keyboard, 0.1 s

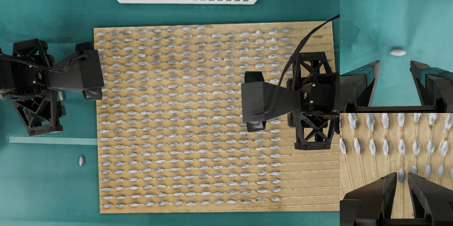R 202 651 50, -2 100 2, -4 -2 100, 7. L -233 651 71, 1 100 0, 19 0 -98, 29. Camera 686, -3 100 5, 100 3 0

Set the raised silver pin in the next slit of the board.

R> x4 L> f2 x1
